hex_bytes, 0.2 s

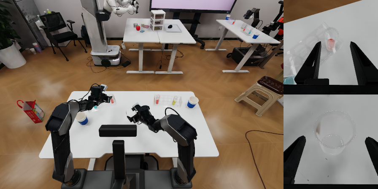R -43 733 479, -56 50 66, 76 0 65, 95. L -248 708 617, 28 57 77, 94 -1 -33, 46. Camera 856, 1 74 67, 100 -2 0

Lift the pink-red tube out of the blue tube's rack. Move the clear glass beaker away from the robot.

7C87FB9018008008000007DC7FA8FD800800800861
